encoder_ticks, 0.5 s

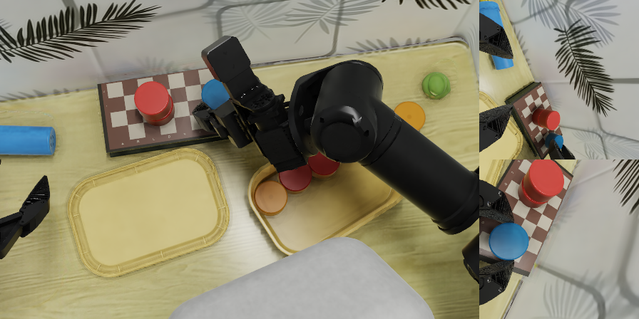R joints -31 -20 43 -104 -76 64 -51, 464 7 86, 50 25 -83, 44 -90 0, 53. L joints 35 26 32 -147 21 55 -35, 364 297 197, 71 -39 -58, -48 -88 0, 65. Camera 147 24 1119, 20 -3 -98, -16 -99 0
1700,1821,2539,869,1183,2775,1464,53,2444,2341,2410,380,2285,2673,1650,65

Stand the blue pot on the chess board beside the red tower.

1702,1819,2555,880,1210,2757,1487,66,2444,2341,2410,380,2285,2673,1650,66
